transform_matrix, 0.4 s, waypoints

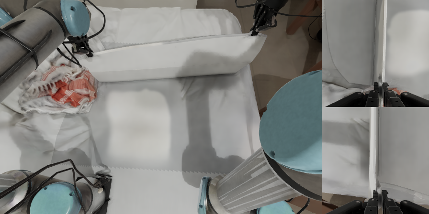R 622 -320 294, 1 1 -100, 99 13 1, 9. L 533 324 246, 2 -14 -99, -99 -16 0, 9. Camera 81 1 757, 41 4 -91, 6 -100 -2
right matrix: -0.126 0.992 0.006 0.622 0.992 0.126 0.007 -0.320 0.007 0.007 -1.000 0.294; gripper: 0.009
left matrix: 0.154 -0.988 0.024 0.533 -0.978 -0.155 -0.137 0.324 0.139 -0.002 -0.990 0.246; gripper: 0.009

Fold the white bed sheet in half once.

right matrix: -0.126 0.992 0.007 0.651 0.992 0.126 0.007 -0.317 0.006 0.008 -1.000 0.299; gripper: 0.000
left matrix: 0.154 -0.988 0.025 0.561 -0.978 -0.156 -0.136 0.326 0.138 -0.003 -0.990 0.250; gripper: 0.000
